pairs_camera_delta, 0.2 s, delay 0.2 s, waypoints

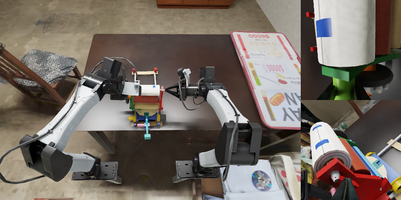R 85 -48 747, -93 -4 37, 35 -43 83, 0. L -113 -50 739, 28 1 96, -2 100 0, 20. Camera 843, 2 -51 -86

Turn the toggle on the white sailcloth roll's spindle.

R: position x=-7 y=-1 z=+13 rotation rx=+0.4 ry=+1.7 rz=-0.1 | L: position x=-1 y=-1 z=+2 rotation rx=+0.4 ry=-0.3 rz=-0.3 grip=-20
